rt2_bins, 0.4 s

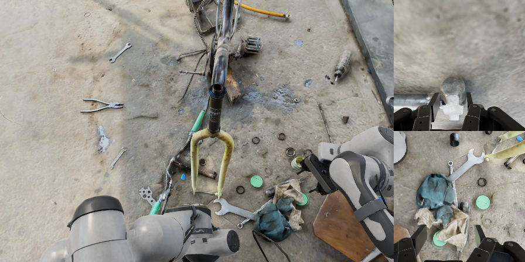R 412 -374 279, -21 28 -94, 80 60 0, 70. L 96 53 34, -21 53 -82, -93 -36 1, 42. Camera 163 -11 1253, 37 6 -93, 16 -99 0

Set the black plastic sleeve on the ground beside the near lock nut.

0 128 128 128 128 128 128 52 133 116 148 125 127 136 78
